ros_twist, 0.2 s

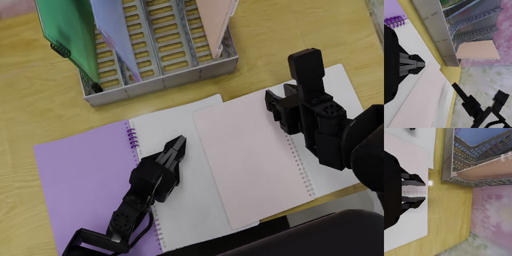R 323 -209 76, 60 4 -80, 6 -100 -1, 32. L 289 14 35, 62 -69 -38, -75 -67 0, 0. Camera 154 27 839, 20 -6 -98, -28 -96 0

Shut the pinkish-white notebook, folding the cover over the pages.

right_twist: {linear: {x: 0.000, y: 0.000, z: 0.000}, angular: {x: 0.00, y: 0.00, z: 0.00}}
right_gripper: {position: 0.032}
left_twist: {linear: {x: 0.000, y: 0.000, z: 0.000}, angular: {x: 0.00, y: 0.00, z: 0.00}}
left_gripper: {position: 0.000}
